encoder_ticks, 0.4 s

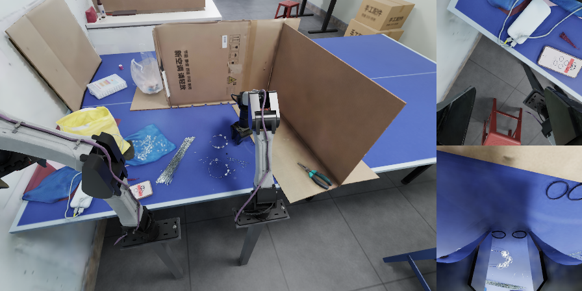R joints -5 128 95 -58 -1 64, 405 -213 13, -1 2 -100, -94 -35 0, 45. L joints 79 89 116 -92 23 39, 97 476 330, 45 31 -84, 57 -82 1, 87. Camera -306 14 793, 66 -12 -75, -18 -98 0
1991,3502,3131,1388,2039,2778,45,2952,3057,3367,996,2307,2494,87

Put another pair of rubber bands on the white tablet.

1990,3502,3119,1394,2040,2777,34,2952,3057,3367,996,2307,2494,87
